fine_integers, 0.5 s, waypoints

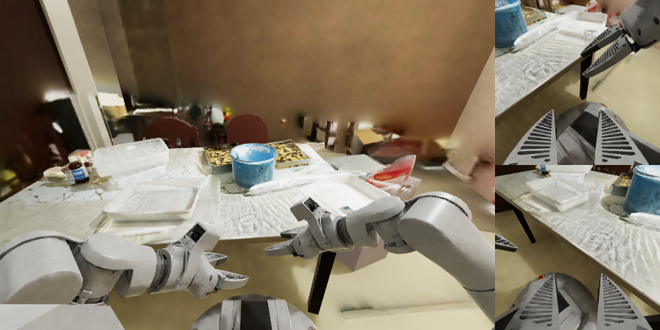R 194 -67 91, 49 51 -71, 72 -69 0, 76. L 107 62 92, 49 -51 -71, -72 -69 0, 76. Base. Camera -242 25 586, 89 -1 -46, -1 -100 0
19402,-6658,9117,-24397,-10489,-10114,7631,10675,6218,9219,24464,-10368,10067,7622,0,0,0

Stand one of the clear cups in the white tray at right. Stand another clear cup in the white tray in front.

19430,-6682,9115,-24398,-10486,-10116,7621,10691,6200,9243,24464,-10368,10068,7583,2500,-199,0
